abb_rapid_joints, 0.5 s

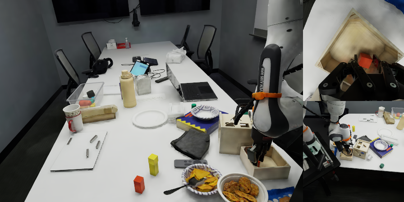R joints -28 34 -4 -159 -9 194 -17, 282 -169 35, 0 0 -100, 15 99 0, 44. Camera 86 540 625, 68 -61 -42, -70 -71 -8
MoveAbsJ [-28.1,33.7,-4.4,-158.9,-9.1,193.8,-16.7], vmax, fine, tool0;
g_MoveTo 43.9;

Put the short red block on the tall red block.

MoveAbsJ [-28.1,33.2,-4.4,-159.2,-9.1,193.5,-16.6], vmax, fine, tool0;
g_MoveTo 1.6;
